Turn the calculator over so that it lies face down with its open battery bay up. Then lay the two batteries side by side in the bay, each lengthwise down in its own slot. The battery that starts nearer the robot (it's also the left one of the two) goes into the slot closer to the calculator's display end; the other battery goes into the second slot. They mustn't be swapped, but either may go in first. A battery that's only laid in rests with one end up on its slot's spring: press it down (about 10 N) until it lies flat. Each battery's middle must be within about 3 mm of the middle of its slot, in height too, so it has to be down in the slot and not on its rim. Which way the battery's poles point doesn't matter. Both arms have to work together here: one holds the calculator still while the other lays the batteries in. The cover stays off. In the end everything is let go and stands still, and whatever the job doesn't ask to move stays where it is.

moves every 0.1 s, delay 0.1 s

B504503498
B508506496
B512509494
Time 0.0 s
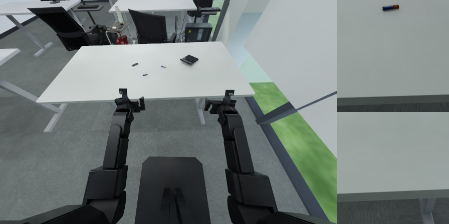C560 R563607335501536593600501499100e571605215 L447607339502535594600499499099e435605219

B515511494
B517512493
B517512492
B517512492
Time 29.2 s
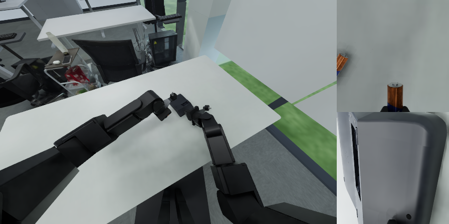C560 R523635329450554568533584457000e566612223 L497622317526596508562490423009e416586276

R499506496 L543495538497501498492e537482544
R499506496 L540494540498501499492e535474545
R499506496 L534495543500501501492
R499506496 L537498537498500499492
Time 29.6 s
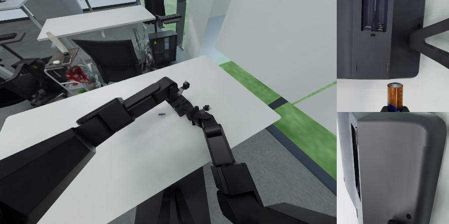C560 R523635330450554568533584457000e565612225 L514619333529595504560485421009e430580293

R499506496 L531506529e533479526
R499506496 L525510526e527478523
R499506496 L510513518501500503492
R500506496 L507516508
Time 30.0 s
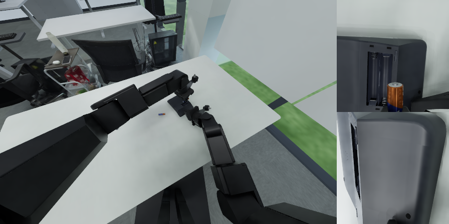C560 R523635330450554568533584457000e565612225 L525622343531595503560483422009e441574301

R500506496 L504518500
R500506497 L503519497
R500506497 L502514495e502499501
R500506497 L502508494e500498502
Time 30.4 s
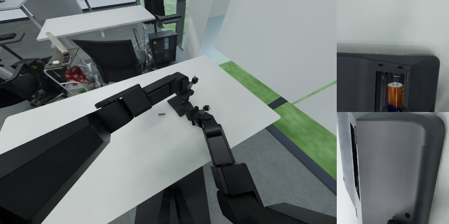C560 R523635330450554568533584457000e565612225 L526628343531595502560482422009e444574301

R500506497 L500502497
R500506497 L500497502
R500506497 L500496503
R500506497 L500496503
R500506497 L500496503
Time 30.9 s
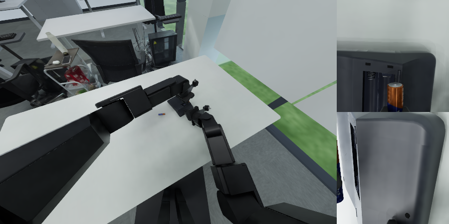C560 R523635330450554568533584457000e565612225 L526629342530595501560482422009e444574302

R500506497 L500497502
R500506497 L500499500
R500506497
R500506497
R500506497
R500506497
R500506497 L498503500501503500492
R500506497 L496505499501506500492
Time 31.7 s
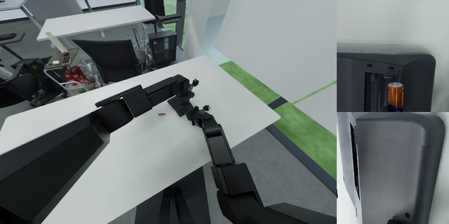C560 R523635330450554568533584457000e565612225 L527628341531595502556483419009e444573302

R500506497 L492507500501505501492
R500506497 L492509501
R500506497 L494511501
R500506497 L496510501
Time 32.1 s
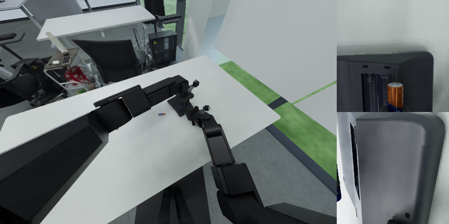C560 R523635330450554568533584457000e565612225 L526630342532595502554484417009e443573302

R500506497 L496508500e500496503
R500506497 L497506499e500496503
R500506497 L496504500
R500506497 L496503502
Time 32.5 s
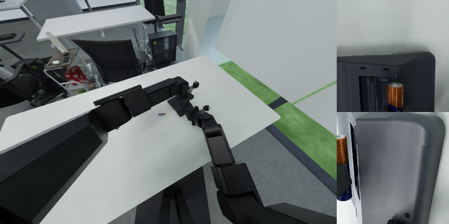C560 R523635330450554568533584457000e565612225 L526631341531595502553484417009e443572302

R500506497 L496503501
R500506497 L496503501
R500506497 L497502501
R500506497 L499502500
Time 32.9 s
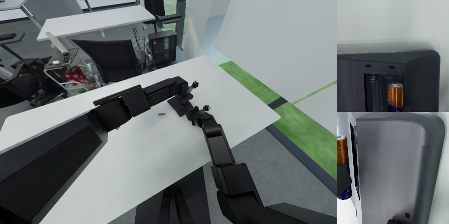C560 R523635330450554568533584457000e565612225 L525631341530595502554484417009e443572303

R500506497
R500506497
R500506497
R500506497 L500501500
R500506497 L499502500
R500506497 L499502500500500500514
R500505497 L499502500500500500508
R500505497 L499501500500500500505
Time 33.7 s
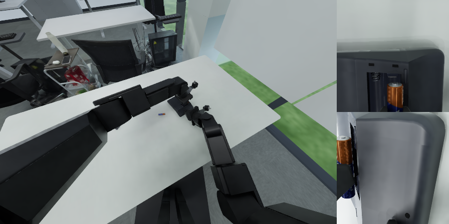C560 R523635330450554568533584457000e565612225 L525632342530595502554484417017e443572303

R500506497
R500506497
R500506497
R500506497 L497492500
R500506497 L495482501
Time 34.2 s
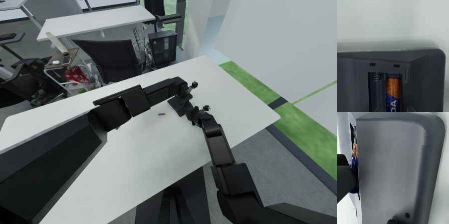C560 R523635330450554568533584457000e565612225 L523631342529596501555485418016e442571303

R500506497 L496478502500501499500
R500506497 L500479502
R500506497 L503489500
R500506497 L504498498e499495503
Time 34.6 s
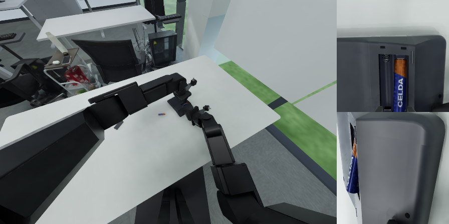C560 R523635330450554568533584457000e565612225 L522627342528596501554485417016e440570304

R500505497 L503504498499500498492e500496503
R500506497 L500507498500501500492
R500506497 L501505499
R500506497 L500504498
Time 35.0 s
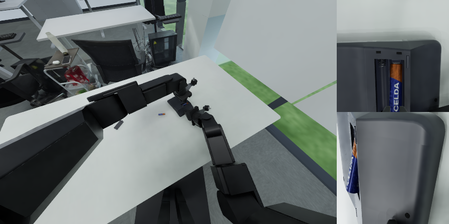C560 R523635330450554568533584457000e565612225 L523627342531595501554484417006e440569304

R500506497 L501503498
R500506497 L501503497
R500506497 L501502497
R500506497 L501502497
R500506497 L501502498
R500506497 L501501498
R500506497 L501501498
R500506497 L501501498
R500506497 L501501499
R500506497 L501501499
R500506497 L501501499
R500506497 L501501499
R500506497
R500506497
R500505497
R500506497
R500505497 L501504499
R500506497 L502506497
R500505497 L500508497
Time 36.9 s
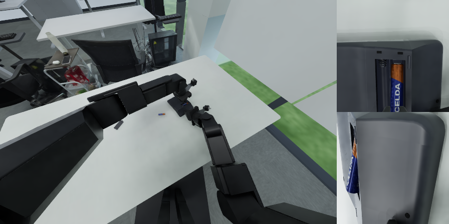C560 R523635330450554568533584457000e565612225 L523629341531595500554483417006e440569304

R500506497 L501508498
R500506497 L501507500
R500506497 L502507500
R500506497 L503507498
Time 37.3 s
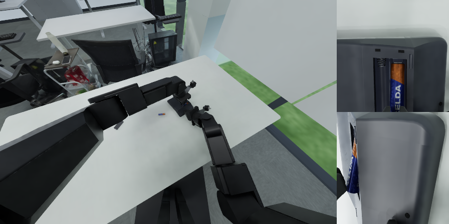C560 R523635330450554568533584457000e565612225 L523631341531595500554483418006e440570303

R500506497 L503508498
R500506497 L501510498
R500506497 L501511498
R500506497 L500511498
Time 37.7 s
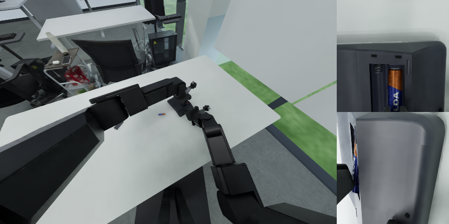C560 R523635330450554568533584457000e565612225 L524633341532595501553483417006e441570303

R500506497 L500510498
R500506497 L500509498500500502494
R500506497 L499509498500499502494
R500505497 L499509498
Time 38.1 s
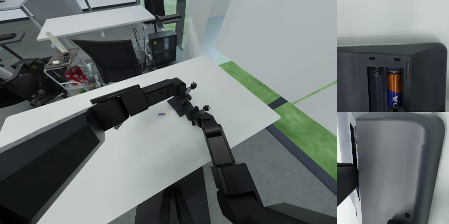C560 R523635330450554568533584457000e565612225 L524633341532595501554483417000e442571303

R500505497 L498509497
R500505497 L498509497
R500505497 L498509497
R500505497 L498509497
R500505497 L498509497
R500505497 L498509497
R500505497 L498509497
R500506497 L498509497
R500505497 L498509497
R500506497 L498509497
R500505497 L498509497
R500506497 L491488498499500501514
R500505497 L484468500500500500510
R500506497 L470465497504507499514
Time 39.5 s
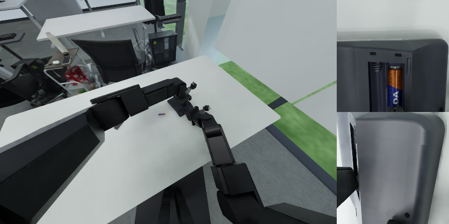C560 R523635330450554568533584457000e565612225 L521631339529596499554482418010e437570303

R500505497 L459469497507514499506
R500505497 L449481492507516501511
R501505497 L446488487507516501508
R501505498 L445492484507517502512
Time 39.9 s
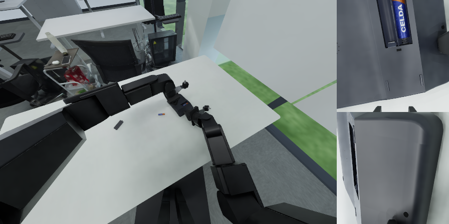C560 R522635330450554567533584457000e565612225 L502624335530595499535488407021e420565299

R501505498 L444493484507517503508
R501505498 L447492485507517502512
R501505497 L448492486507517502508
R501505498 L466499492505511502506
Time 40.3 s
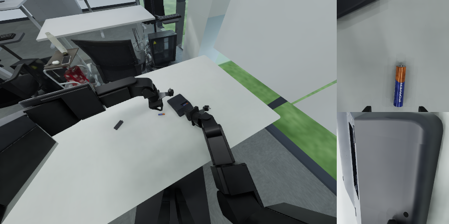C560 R522635330450554567533584457000e565612225 L480624327527596499509496401035e404559293

R501505498 L485505497504505501500
R501505497 L505511499502503500500
R501505498 L511517500
R501505498 L511514499
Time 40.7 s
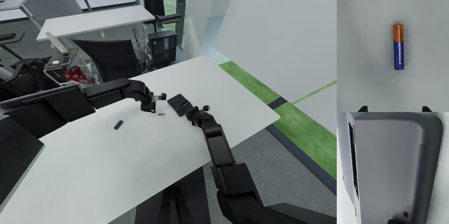C560 R522635330450554567533584457000e565612225 L477628327526597501505500400036e400557291

R501505497 L505506499
R501505498
R501505498 L500499503
R501505498 L500499503
R501505498 L499499502
R501505497 L499499502
R501505498 L500499502
R501505498 L501499502
R501505498
R501505498 L505508502501498500500
R501505498 L510516502501496500500
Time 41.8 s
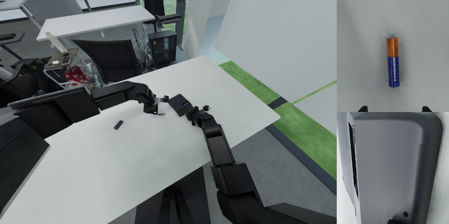C560 R522635330450554567533584457000e565612225 L479630327525597503506501400036e402560292

R501505498 L512514497
R501505498 L512514494
R501505498 L509513498499499499500
R501505498 L508514497499498500500
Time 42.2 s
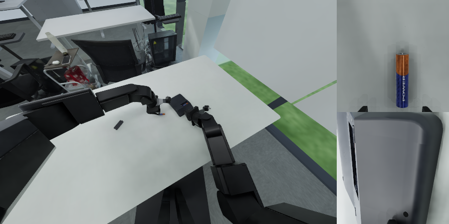C560 R522635330450554567533584457000e565612225 L482635328526597504510501400036e405563292

R501505498 L508513495
R501505498 L507511495
R501505498 L507510497
R501505498 L506510496
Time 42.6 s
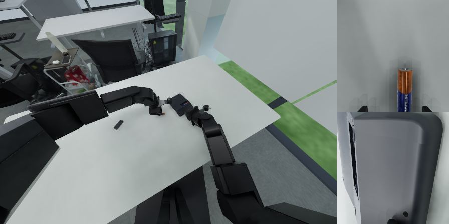C560 R522635330450554567533584457000e565612225 L484637328526597504510501401036e407565293

R501505498 L506511496
R501505498 L506510496
R501505498 L505508496
R501505498 L504505495499501500485
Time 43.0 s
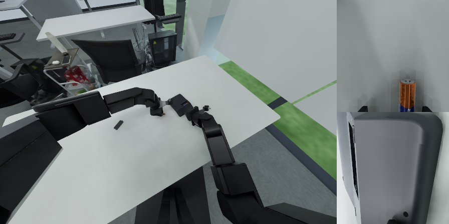C560 R522635330450554567533584457000e565612225 L485640328526597504510501401036e408565293

R501505498 L503504495499501500485
R501505498 L503504496499500500492
R501505498 L502504496
R501505498 L502504496
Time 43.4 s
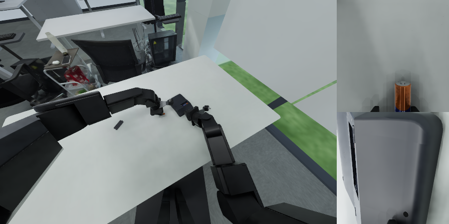C560 R522635330450554567533584457000e565612225 L485640328526597504510501401021e409566293

R501505498 L503504496
R501505498 L503504496499500500478
R501505498 L503504496499500500478
R501505498 L502504496499500500491
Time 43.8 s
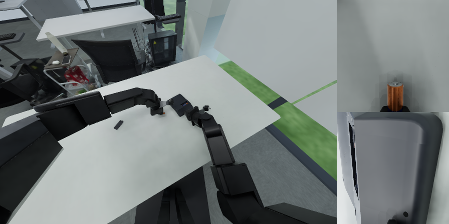C560 R522635330450554567533584457000e565612225 L486640328526597504510501401009e409566293

R501505498 L501504496499501500492
R501505498 L501504496499501500492
R501505498 L501504497
R501505498 L501504497
R501505498 L501504497
R501505498 L501504497
R501505498 L501504497
R501505498 L501504497
R501505498 L501504497
R501505498 L501504497
R501505498 L501504497
R501505498 L506482500
R501505498 L512460503
R501505498 L528452515500493497492
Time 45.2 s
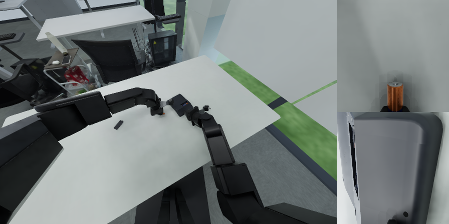C560 R522635330450554567533584457000e565612225 L486637326522597499511496401009e411566294

R501505498 L541451528500486495492
R501505498 L552463528497482494492
R501505498 L553472529495478495492
R501505498 L548477531494477496492
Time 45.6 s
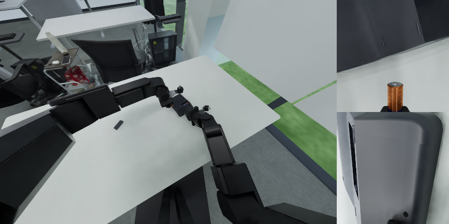C560 R522635330450554567533584457000e565612225 L506624336527596500542488410009e423566300

R501505498 L545479532495479496492
R501505498 L538488528498488497492
R501505498 L532497524500497498492
R501505498 L517506518e522490511
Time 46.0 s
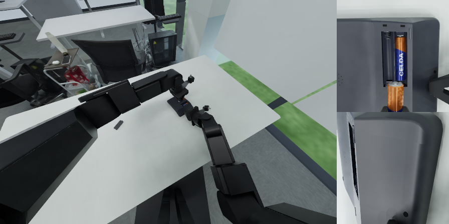C560 R522635330450554567533584457000e565612225 L520622343530595500553483417009e436567304

R501505498 L507510513e513491508
R501505498 L500513507
R501505498 L500513504
R501505498 L502506501
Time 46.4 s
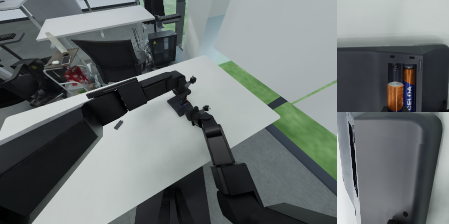C560 R522635330450554567533584457000e565612225 L522627346531595501554483418009e441566306

R501505498
R501505498
R501505498
R501505498
R501505498
R501505498
R501505498
R501505498 L501503499
R501505498 L502506498
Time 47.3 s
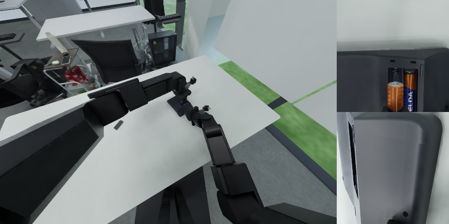C560 R522635330450554567533584457000e565612225 L523628346531595501554484418009e442567306

R501505498 L502506496
R501505498 L501508496
R501505498 L502508497
R501505498 L501507498
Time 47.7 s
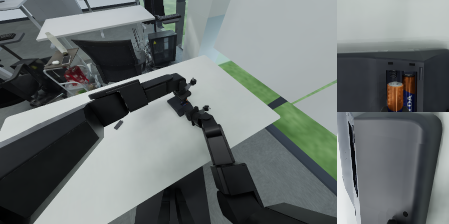C560 R522635330450554567533584457000e565612225 L523630345531595501554484418009e442567305

R501505498 L501507497
R501505498 L501508498
R501505498 L501507498
R501505498 L501504498
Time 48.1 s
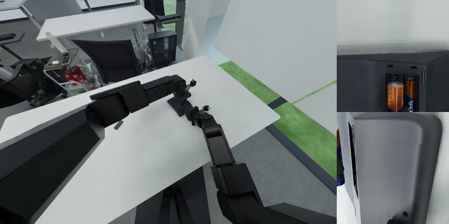C560 R522635330450554567533584457000e565612225 L523632345531595501554484418009e443568305

R501505498 L500502499
R501505498
R501505498
R501505498
R501505498
R501505498
R501505498
R501505498
R501505498
R501505498 L500500500501500500514
R501505498 L500500500501500500508
R501505498 L500500499500500500505
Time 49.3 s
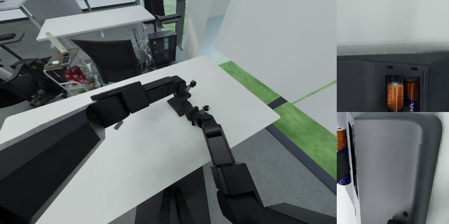C560 R522635330450554567533584457000e565612225 L523632344530595501554484417017e443568305

R501505498
R501505498
R501505498
R501505498 L505491506
R501505498 L510483511
